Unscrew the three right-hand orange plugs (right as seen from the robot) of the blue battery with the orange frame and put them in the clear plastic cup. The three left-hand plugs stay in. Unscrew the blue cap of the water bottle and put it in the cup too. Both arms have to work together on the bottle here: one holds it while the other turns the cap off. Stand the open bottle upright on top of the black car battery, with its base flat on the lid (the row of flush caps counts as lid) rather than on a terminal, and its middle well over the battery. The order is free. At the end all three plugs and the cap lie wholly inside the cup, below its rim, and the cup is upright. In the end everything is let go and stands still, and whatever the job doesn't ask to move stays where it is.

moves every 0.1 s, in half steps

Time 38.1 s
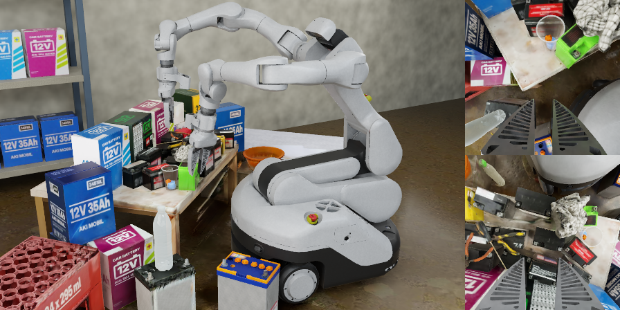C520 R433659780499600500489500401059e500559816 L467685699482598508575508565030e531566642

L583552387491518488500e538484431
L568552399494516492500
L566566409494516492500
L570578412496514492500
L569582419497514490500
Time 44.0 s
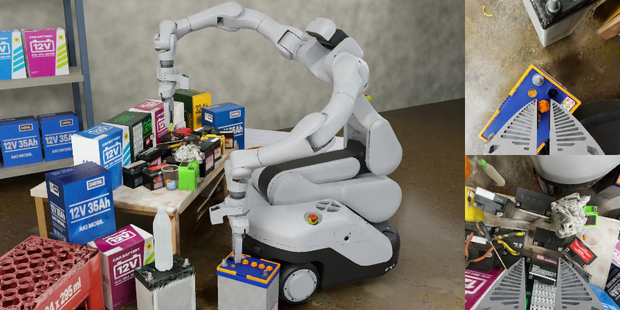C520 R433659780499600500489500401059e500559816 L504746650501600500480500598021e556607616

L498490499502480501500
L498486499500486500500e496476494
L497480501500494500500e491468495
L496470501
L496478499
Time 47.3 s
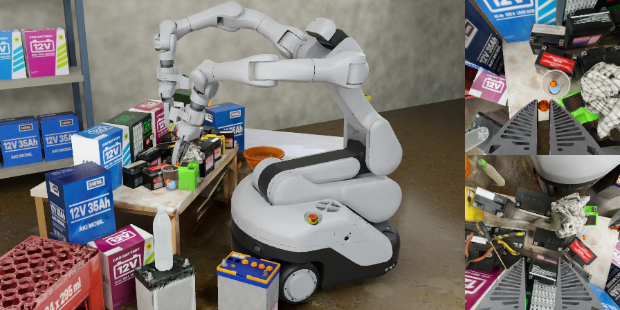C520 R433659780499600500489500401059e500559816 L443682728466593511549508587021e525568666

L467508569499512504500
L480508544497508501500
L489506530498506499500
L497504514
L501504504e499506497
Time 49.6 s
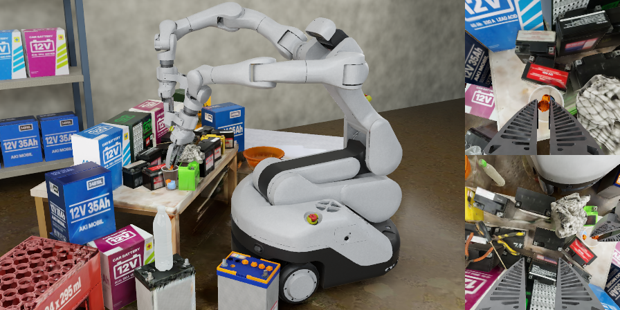C520 R433659780499600500489500401059e500559816 L436690736465593511554511583021e525574685

L490528511e501524515
L506526508
L502512505502500501514
L499504502502500501505
L498500506e501498504
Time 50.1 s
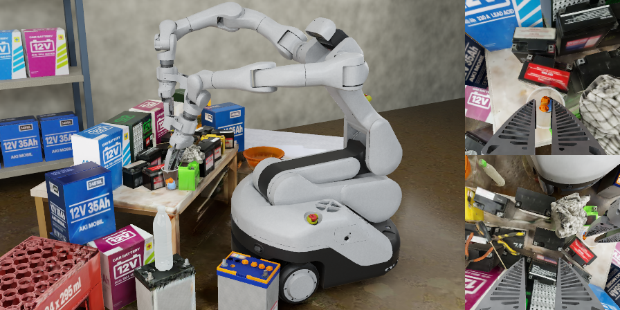C520 R433659780499600500489500401059e500559816 L436694736466593511554510583027e525578686

L496498505
L494494506
L495496507
L496496505
L496496505
L496496505
L498498506
L496498505
L496498505
L496498505
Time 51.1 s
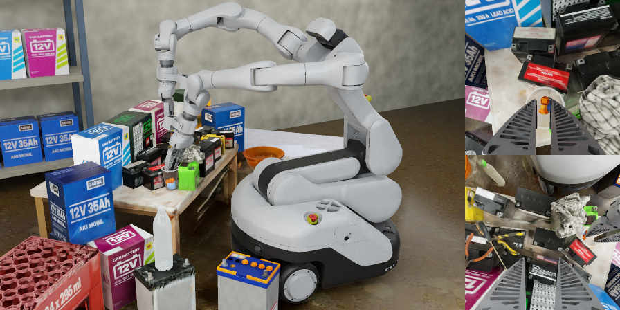C520 R433659780499600500489500401059e500559816 L436694737466593512554509584025e526577687

L497498503
L497498503
L497496503
L496496505
L496496505
L496496505
L496496505
L496496505
L496496505
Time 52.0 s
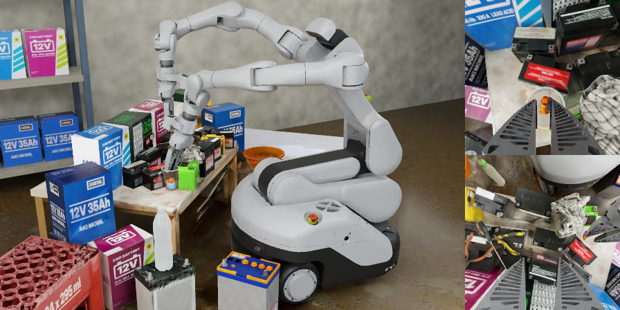C520 R433659780499600500489500401059e500559816 L436694736466593512554510584025e526577687

L496498505
L499498504
hold
hold
L502490501500500500495
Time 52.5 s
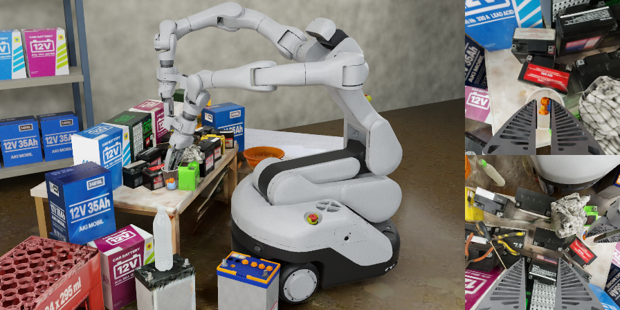C520 R433659780499600500489500401059e500559816 L436694737465593512554509584024e525577686

L504482499500500500495
L513464492
L524450485
L543446458497506497511
L558452432494510494511
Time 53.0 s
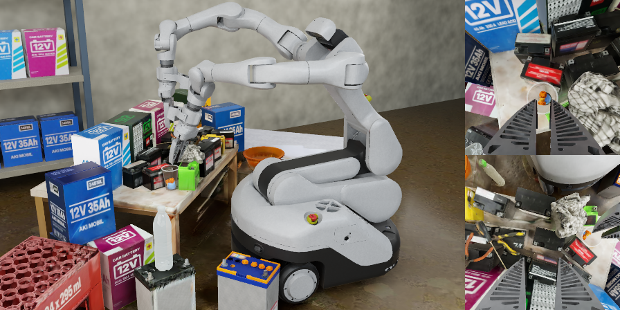C520 R433659780499600500489500401059e500559816 L442683734467593513556509582027e525571673

L570472400491514490507
L576488387491518490500
L581498380491520488500
L582502378490520488500
L584514379490520488500
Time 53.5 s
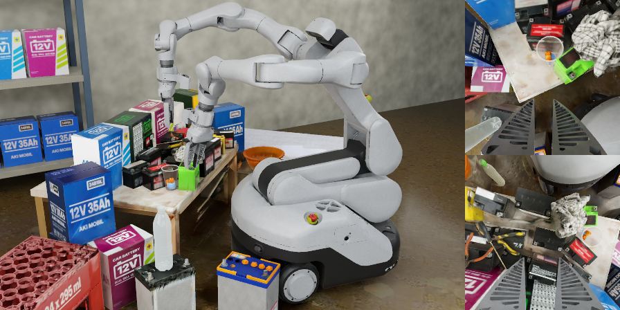C520 R433659780499600500489500401059e500559816 L462681709477597511570508571030e530566647

L583526381490520488500
L584540384491518488500e540486423
L587548389491516488500e541486432
L573552403494514492500
L571562409494514492500
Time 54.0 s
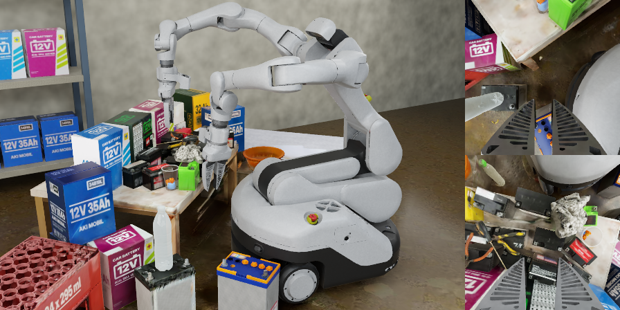C520 R433659780499600500489500401059e500559816 L482693682488599506581507558030e539565629

L576576412494514492500
L576580417494514492500e531512462
L576582419495512490500e527512467
L564574421496514492500
L566578422496514492500
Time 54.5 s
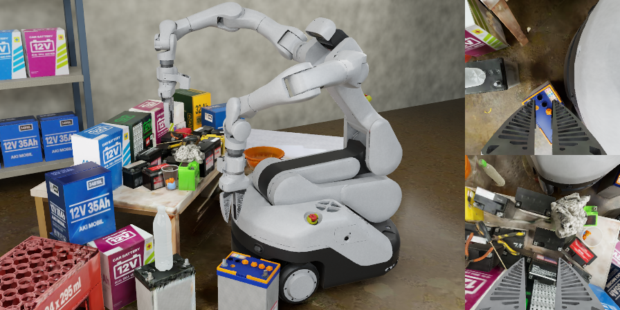C520 R433659780499600500489500401059e500559816 L500713660496600502588503547030e546570620

L568580422496512492500
L553586440498510495500
L543594458498508495500
L527586478
L518576492e497562501
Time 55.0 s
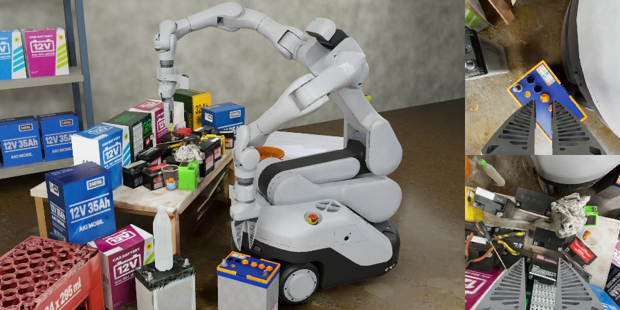C520 R433659780499600500489500401059e500559816 L509733648499600499591501541030e547579618

L508554496e500550500
L515540499
L506520500
L499506502
hold
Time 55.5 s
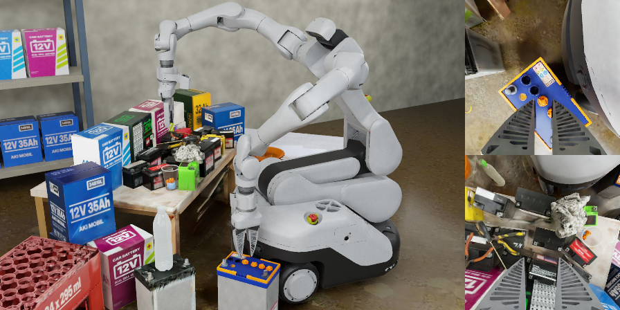C520 R433659780499600500489500401059e500559816 L511740648500600499591500541030e547586618

hold
L498506499
L498512499
L498526499
L497534501
L499530502
L501522503
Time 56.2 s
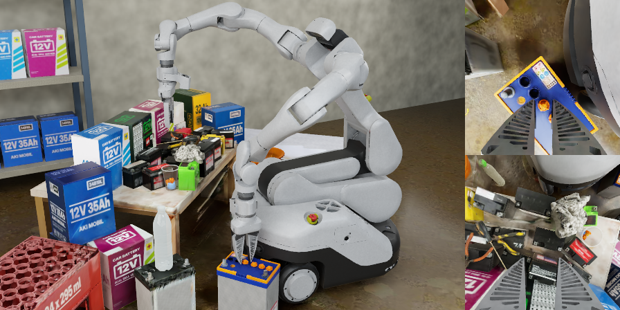C520 R433659780499600500489500401059e500559816 L511745647500600499591500541030e546589619

L500512500500500500495
L500504500500500500495
L500500500
L500500500
hold
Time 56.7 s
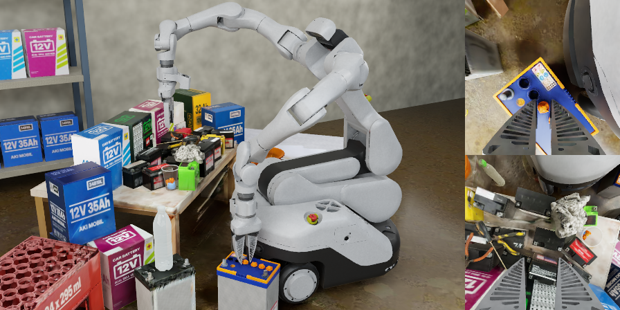C520 R433659780499600500489500401059e500559816 L511746648500600500591500541025e546590620

hold
hold
L501500496500500500495
L502502494500500500495
L502504494500500500490
L502504494500500500490
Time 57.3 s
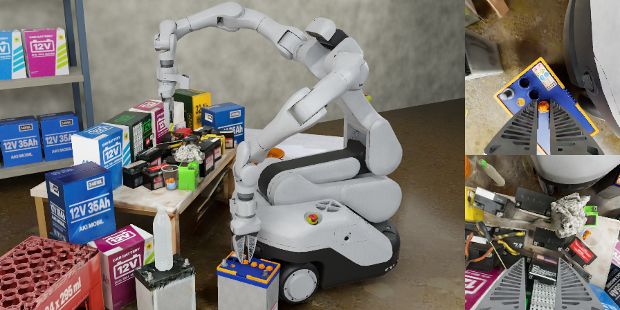C520 R433659780499600500489500401059e500559816 L510746648500600500591500541020e546590619

L502504494498500499490
L502504494498500499495
L502504494498490499495
L502504494500480500495
L502504494500468500505
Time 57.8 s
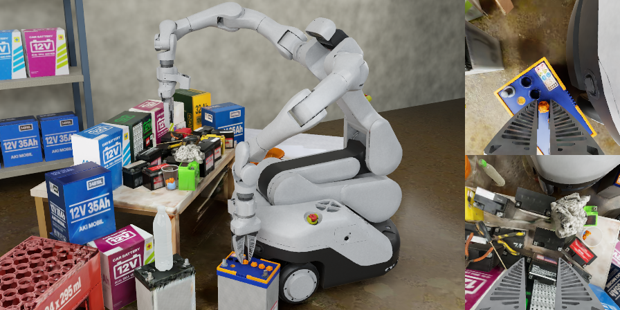C520 R433659780499600500489500401059e500559816 L510746648500600500587500550020e547591619

L503504492498460499500
L503504492498456499500
L505504493498454499500
L505506493498452499500
L505506493500452500500e528536487
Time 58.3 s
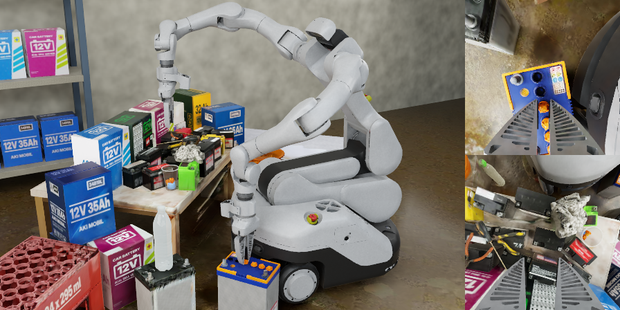C520 R433659780499600500489500401059e500559816 L510745648501600500560500580020e551597617

L504504495500452500500e528534487
L506506494500450500500
L504506495498450499500
L504504495498452499500
L504504495500456500500
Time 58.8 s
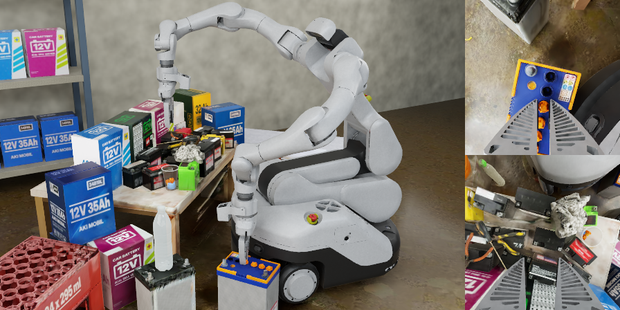C520 R433659780499600500489500401059e500559816 L510745647501600500521500598020e556602614

L503504497500458500500
L503504497500462500500
L501504496500466500500
L503502497500468500500
L503500497500468500500
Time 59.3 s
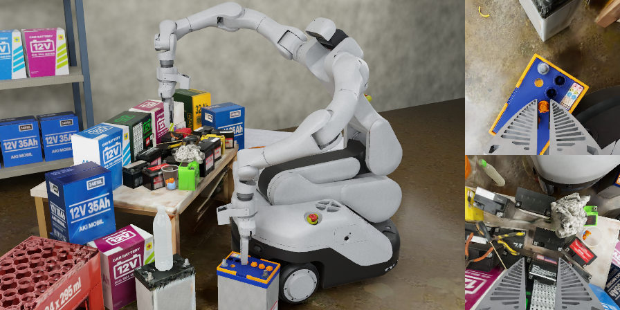C520 R433659780499600500489500401059e500559816 L510745647501600500490500599020e560604612

L503500497500472500500
L503500497500474500500
L503494499500480500500
L503488499500486500500
L503480499500494500500e498478495
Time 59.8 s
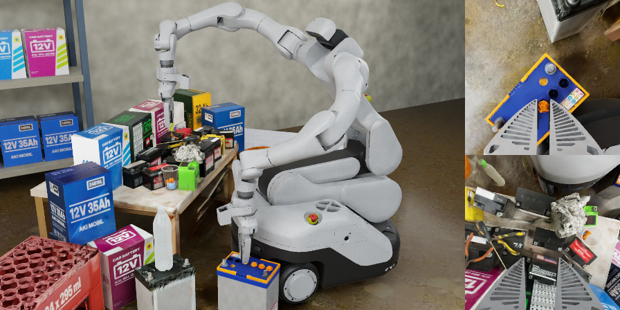C520 R433659780499600500489500401059e500559816 L511744647501600500473500596020e562604611

L501478498e493472495
L491480497
L492490497
hold
L503502499
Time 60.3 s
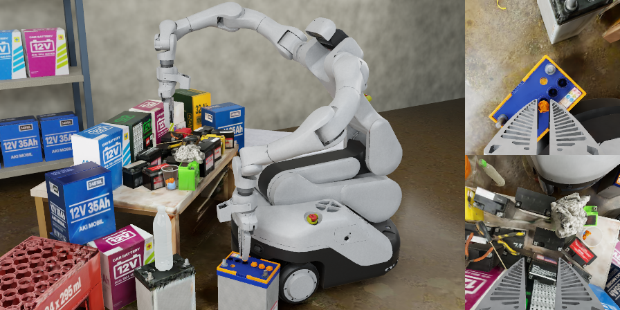C520 R433659780499600500489500401059e500559816 L510741647501600500473500596020e562600610

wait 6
L502492501
L502482501
L497458501
L492438504499502502500e501456490
L476416521498510506500e492444493
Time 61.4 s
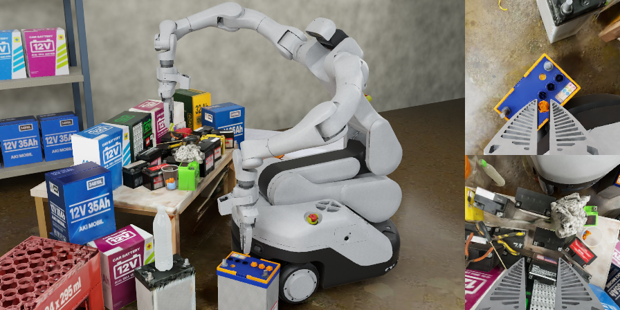C520 R433659780499600500489499401059e500559816 L511732649501600500474500597020e562596609

L456400533499514508500
L437400558500522513500
L431408575499530515500
L428410589499534515500e446446532
L428410589497534514500e442438539
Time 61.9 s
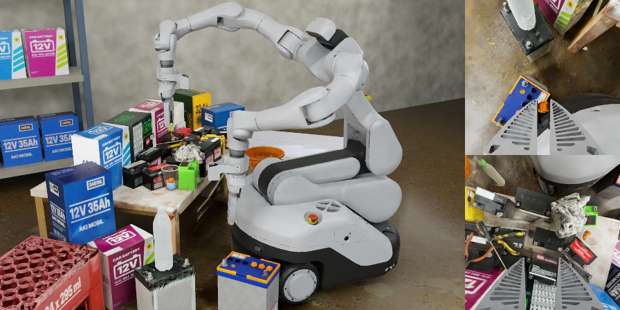C520 R433659780499600500489499401059e500559816 L496710664491600500494499600020e554584613

L420406588498534516500
L424408588498534516500
L427416591496534516500
L426422595497534514500e445436565
L422434600497532514500e442438579
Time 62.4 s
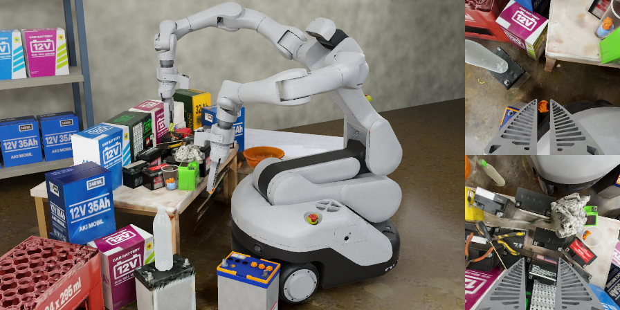C520 R433659780499600500489499401059e500559816 L477690687479598503521501598020e541572626

L415438601497530514500
L415456608497530514500
L418470611498528512500
L421488614499526510500e453488613
L420500616499524508500e458498623
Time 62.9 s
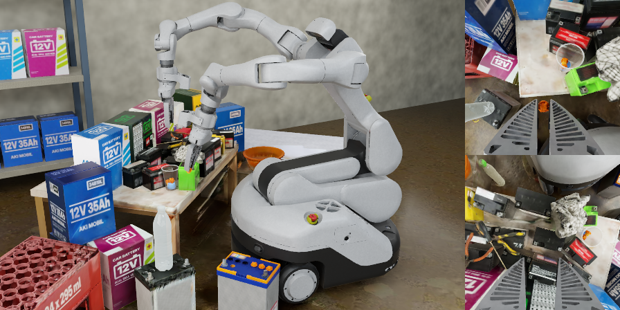C520 R433659780499600500489499401059e500559816 L455682713470595508542505591020e529566649

L426504607497520509500
L436508602497518508500
L452510587499516504500
L464508570499514502500
L480508544497510501500e500518559
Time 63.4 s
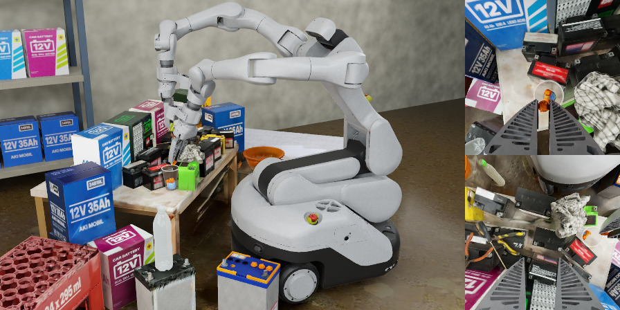C520 R433659780499600500489499401059e500559816 L440683733465593512552509585020e525568674

L491506526e500516536
L502510513
L504506506
L506504500
L505502498
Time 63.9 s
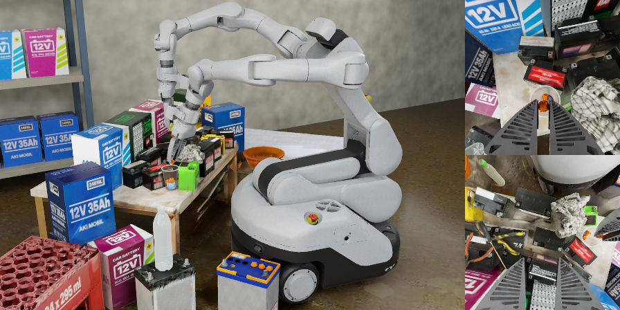C520 R433659780499600500489499401059e500559816 L439683736465593512554510584020e525570679

L504502499
L504502499
L504502499
L504502499
L504502499
L504502499
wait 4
L498504499
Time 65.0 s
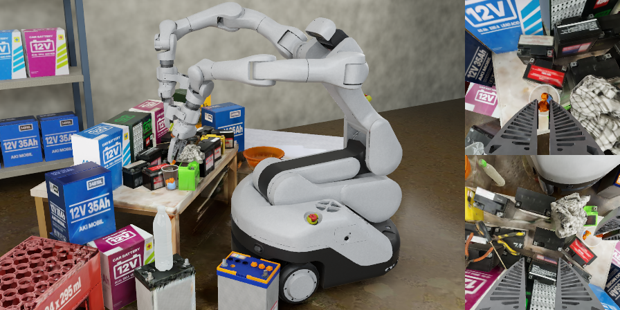C520 R433659780499600500489499401059e500559816 L439684736466593511554510584020e525571679

L496510501
L490524503
L488536504
L487538508
L485538512
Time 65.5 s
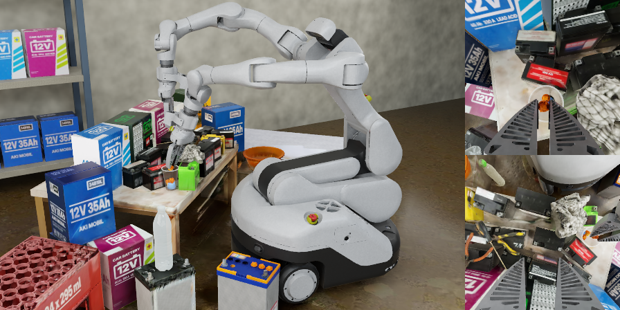C520 R433659780499600500489499401059e500559816 L437691736466593511554510584020e525574684

L488528510e503522522
L492518510e500516511
L504514506503500499514
L503506503502500501506
hold
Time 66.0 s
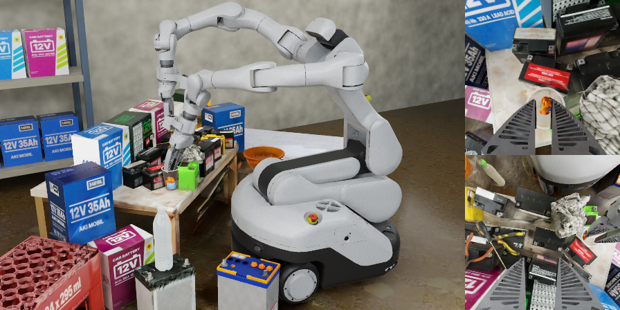C520 R433659780499600500489499401059e500559816 L436694736465593511554510583027e525578686

L497500503e503496510
L497498503e504496512
L492492504
L494494504
L495498502
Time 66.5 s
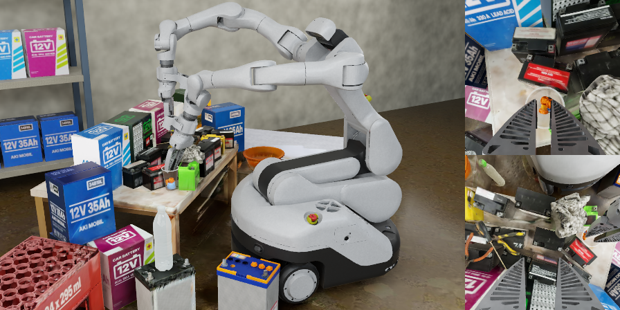C520 R433659780499600500489499401059e500559816 L436694736465593512554510584025e526577687

L495498502
L495498502
L495498502
L496498501
L496498501
L496498501
L496496501
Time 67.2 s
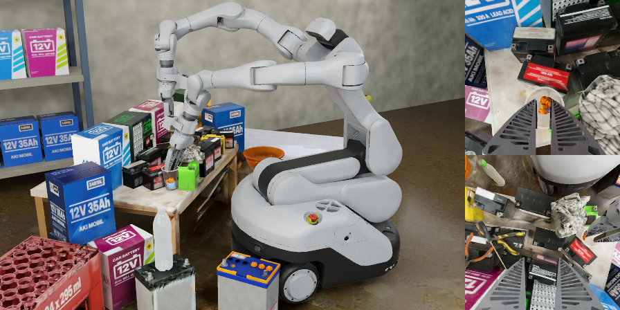C520 R433659780499600500489499401059e500559816 L436694737465593512554510584025e526577687

L495496502
L495496502
L495496502
L495498502
L497498503
L495496502
L495496502
L495496502
L497498503
L497498503
L497498503
L497498501
hold
L500490500500500500495e500496500
L502482501500500500495e499492491
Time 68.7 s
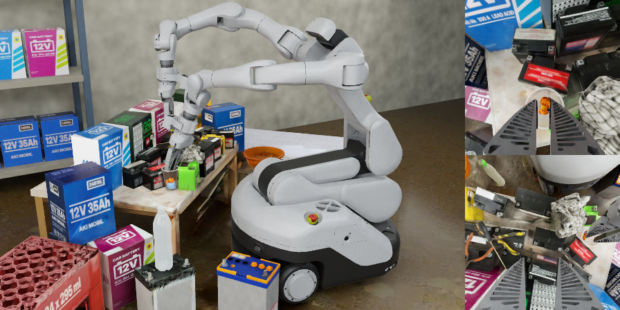C520 R433659780499600500489499401059e500559816 L436693737465593512554510584021e525576686

L510464495
L519452490
L524434485500500500520
L528422482500500500520
L524428481498500499527
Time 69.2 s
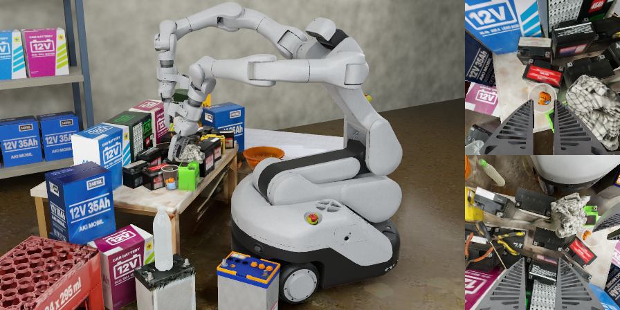C520 R433659780499600500489499401059e500559816 L442679736465593512554509584041e525569674

L519438483498500499518
L514456490500500500515
L507472492499500502507
L504486495
L502494501
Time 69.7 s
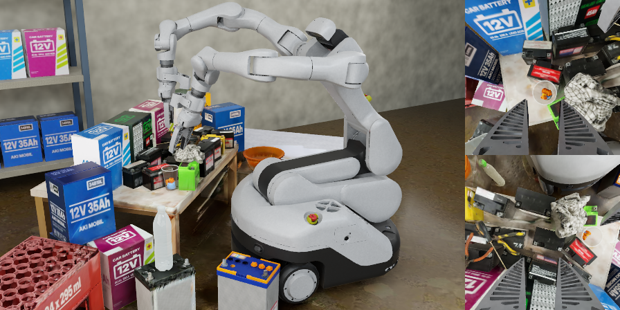C520 R433659780499600500489499401059e500559816 L444671734465593511554510583059e525565669

hold
hold
hold
hold
hold
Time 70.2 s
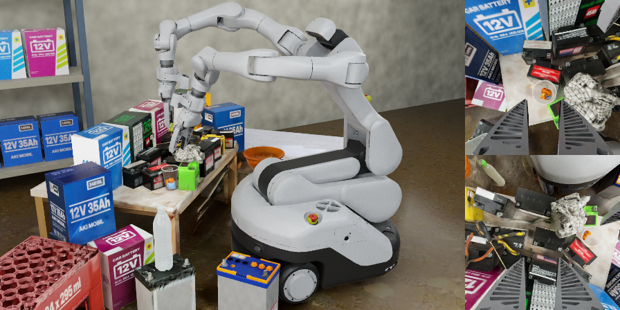C520 R433659780499600500489499401059e500559816 L444671734465593511554510583059e525565669

hold
hold
hold
hold
hold
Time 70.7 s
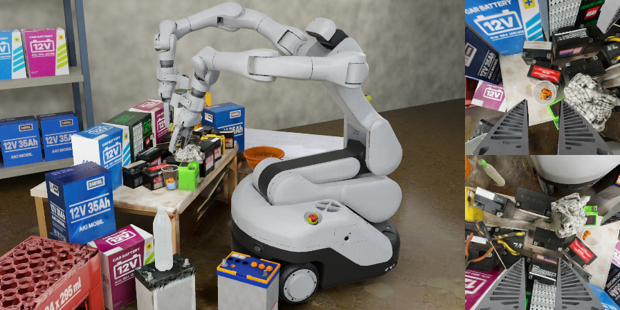C520 R433659780499600500489499401059e500559816 L444671734465593512554510584059e525565669

hold
hold
hold
hold
hold
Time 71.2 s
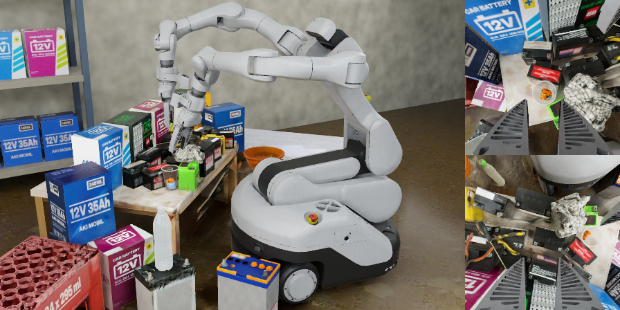C520 R433659780499600500489499401059e500559816 L444671734465593512554510584059e525565669

done
